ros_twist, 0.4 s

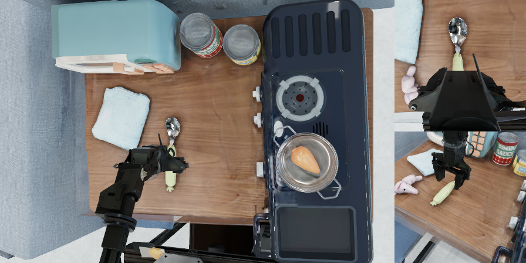R 278 19 49, 0 0 -100, 3 -100 0, 42. Camera 366 -222 750, -3 26 -97, 7 -96 -26

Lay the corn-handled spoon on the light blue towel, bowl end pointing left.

twist: {linear: {x: 0.001, y: 0.002, z: 0.000}, angular: {x: 0.00, y: 0.00, z: 0.00}}
gripper: {position: 0.043}
